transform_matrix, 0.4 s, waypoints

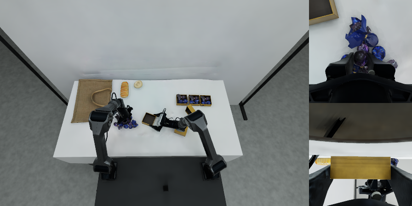R 346 39 27, 34 86 -38, -93 37 -1, 85. L 344 222 40, -11 -17 -98, -82 57 0, 27. Camera -116 29 1141, 48 0 -88, 0 -100 0
right matrix: -0.129 -0.931 0.342 0.346 -0.363 0.366 0.857 0.039 -0.923 -0.014 -0.385 0.027; gripper: 0.085
left matrix: -0.561 -0.820 -0.112 0.344 -0.803 0.572 -0.169 0.222 0.203 -0.005 -0.979 0.040; gripper: 0.027

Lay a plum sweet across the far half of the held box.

right matrix: -0.146 -0.930 0.337 0.343 -0.383 0.368 0.848 0.037 -0.912 -0.005 -0.410 0.021; gripper: 0.083
left matrix: -0.560 -0.821 -0.111 0.342 -0.806 0.571 -0.154 0.214 0.190 0.004 -0.982 0.090; gripper: 0.021
